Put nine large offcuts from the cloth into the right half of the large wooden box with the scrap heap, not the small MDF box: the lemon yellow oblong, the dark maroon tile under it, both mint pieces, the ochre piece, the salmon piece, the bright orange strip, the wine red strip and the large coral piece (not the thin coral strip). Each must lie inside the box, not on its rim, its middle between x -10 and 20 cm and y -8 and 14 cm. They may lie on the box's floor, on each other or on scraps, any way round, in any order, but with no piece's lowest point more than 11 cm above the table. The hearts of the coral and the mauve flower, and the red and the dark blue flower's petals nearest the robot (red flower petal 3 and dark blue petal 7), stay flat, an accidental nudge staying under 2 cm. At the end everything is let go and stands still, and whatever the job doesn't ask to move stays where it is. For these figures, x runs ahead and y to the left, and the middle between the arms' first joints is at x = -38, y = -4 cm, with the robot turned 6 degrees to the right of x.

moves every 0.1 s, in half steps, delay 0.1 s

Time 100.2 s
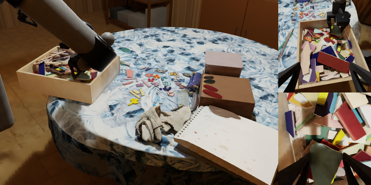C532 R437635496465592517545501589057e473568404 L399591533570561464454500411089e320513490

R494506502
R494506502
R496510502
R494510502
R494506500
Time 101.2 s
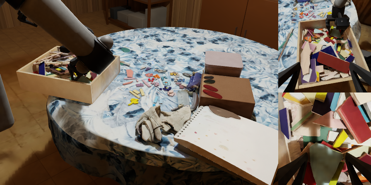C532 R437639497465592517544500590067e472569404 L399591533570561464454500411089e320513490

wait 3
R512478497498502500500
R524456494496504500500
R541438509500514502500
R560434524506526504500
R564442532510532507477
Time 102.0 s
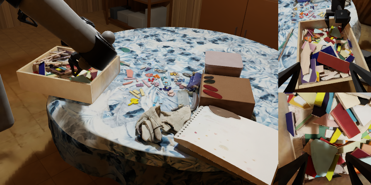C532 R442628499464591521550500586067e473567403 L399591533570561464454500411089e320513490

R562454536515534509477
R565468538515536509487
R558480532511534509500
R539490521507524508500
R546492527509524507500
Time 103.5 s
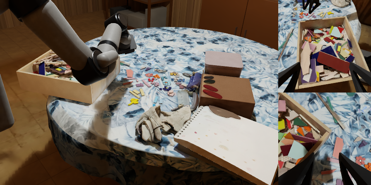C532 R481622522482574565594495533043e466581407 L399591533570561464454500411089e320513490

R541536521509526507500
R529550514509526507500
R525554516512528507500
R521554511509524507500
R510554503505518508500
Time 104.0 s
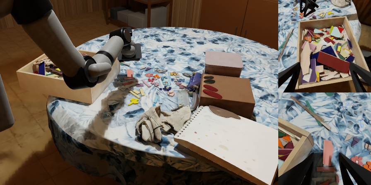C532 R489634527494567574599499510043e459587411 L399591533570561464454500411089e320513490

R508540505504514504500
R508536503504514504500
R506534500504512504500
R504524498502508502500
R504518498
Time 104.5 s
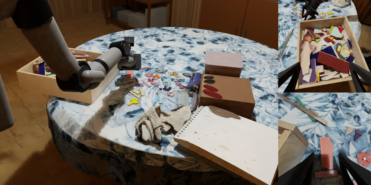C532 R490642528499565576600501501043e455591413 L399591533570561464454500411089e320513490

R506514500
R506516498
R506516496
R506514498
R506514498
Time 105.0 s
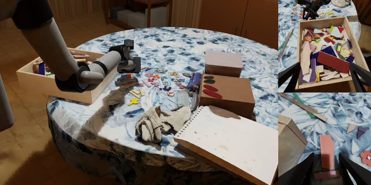C532 R490644528499564577600501501043e454591414 L399591533570561464454500411089e320513490

R506514498
R504508498
R504506498
R504502498
R506502498
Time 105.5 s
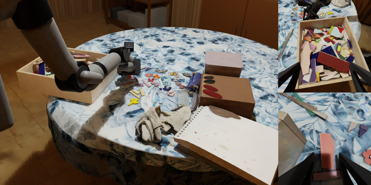C532 R490646528499564576600501501043e453591414 L399591533570561464454500411089e320513490

R506502498
R506502498
R504502498
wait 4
R500506500
R500510500
R500512498
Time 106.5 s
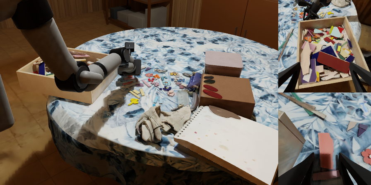C532 R491647527500564576600501500043e453591415 L399591533570561464454500411089e320513490

R500510500
R500510500
R500508500
R500506500
R500506502
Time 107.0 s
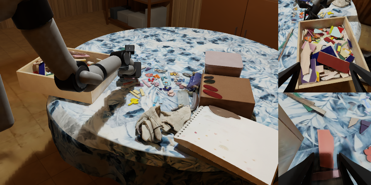C532 R491649527500564576600501500043e453591415 L399591533570561464454500411089e320513490

R500508502
R500506502
R500502502
hold
R500500500
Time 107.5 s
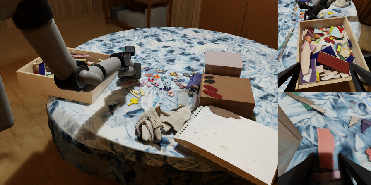C532 R491651528500564577600501500043e452591416 L399591533570561464454500411089e320513490

hold
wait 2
R498504500500500500460
R498506500500500500460
R500506496500500500470
R502504496500500500474
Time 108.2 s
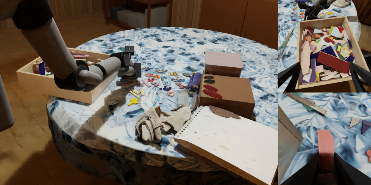C532 R491650528500564577600500500026e453591416 L399591533570561464454500411089e320513490

R500504496500500500474
R498502498500500502474
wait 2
R500486494498500502490
R501470492496498502490
R502442494496494502490
R496422500498488502490
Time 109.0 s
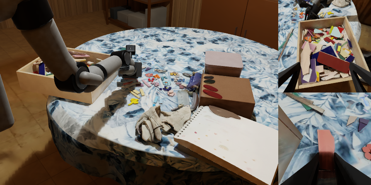C532 R491647525498566575600503500026e455591414 L399591533570561464454500411089e320513490

R498392506500482500490
R498382504498480500490
R488380497498478500490
R477382489498478500490
R458430473498480500490
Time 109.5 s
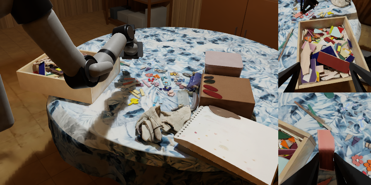C532 R488624525486567573599505515026e461586410 L399591533570561464454500411089e320513490

R445474461498482500490
R435508454494484502490
R435518450492486503490
R437508454496484502490
R435504454496484502490
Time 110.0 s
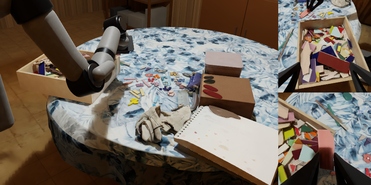C532 R474617516475568569595505530026e465586400 L399591533570561464454500411089e320513490

R462508468496490502490
R460508469496490502490
R448506463496486502490
R431506454496482504490
R456508471496490504490
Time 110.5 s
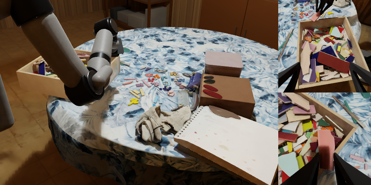C532 R461619507467569564591507540026e465587392 L399591533570561464454500411089e320513490

R462512468496490502490
R450514463496486502490
R433518454496482504490
R458512471496490502490
R464516476498494502490
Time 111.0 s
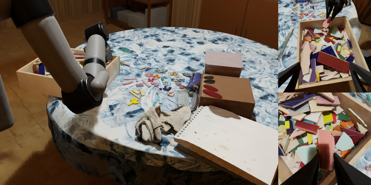C532 R452622499461571559588510547025e465588386 L399591533570561464454500411089e320513490

R464520476500494502490
R458528471498492502490
R473522480
R485516491
R490516495
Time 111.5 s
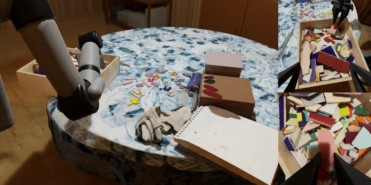C532 R444628494457571556585512551025e464589381 L399591533570561464454500411089e320513490

R488518493
R490516495
R494508498
R498508498e506494498
R500510500e506494498
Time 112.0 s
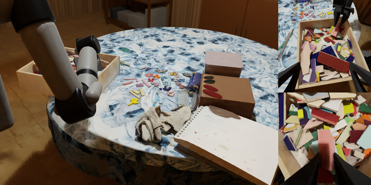C532 R442631493457571556585512551025e462591380 L399591533570561464454500411089e320513490

R498512498
R498506502
R498506502
R498504502502500500514
R498500502502500498512
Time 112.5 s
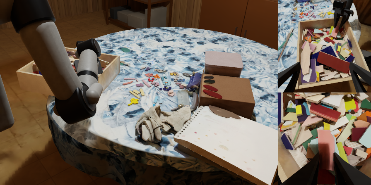C532 R442634492457571556585512551026e462590379 L399591533570561464454500411089e320513490

R498498502500500498511
hold
hold
hold
hold
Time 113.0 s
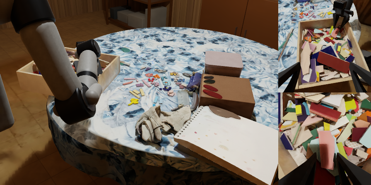C532 R441634492457571556585512551036e462591379 L399591533570561464454500411089e320513490

hold
hold
R502480500
R502462498
R506432496
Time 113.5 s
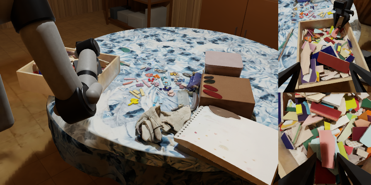C532 R441631492457571555585511551036e463589379 L399591533570561464454500411089e320513490

R507418490
R519420483
R516430475
R516454471
R514466473e522466474
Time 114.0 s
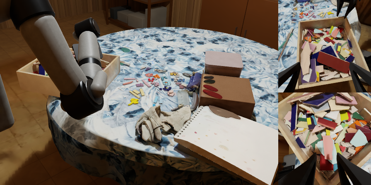C532 R444614488458571556585510551036e467585377 L399591533570561464454500411089e320513490

R507484484e517474483
R508492493
R504496502
R500494504
R500494504
R500496502
R502496502
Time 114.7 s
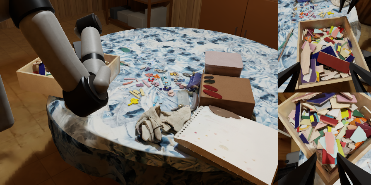C532 R445612485457572555585512551036e470581375 L399591533570561464454500411089e320513490

hold
hold
hold
hold
hold
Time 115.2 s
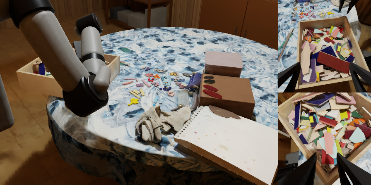C532 R445612485457571555585512551036e470581375 L399591533570561464454500411089e320513490

hold
hold
hold
hold
hold
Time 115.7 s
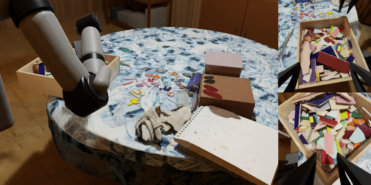C532 R445612485457571555585512551036e470581375 L399591533570561464454500411089e320513490

hold
hold
hold
hold
hold
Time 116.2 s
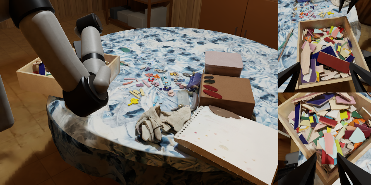C532 R445612485457571556585512551036e470581375 L399591533570561464454500411089e320513490

done
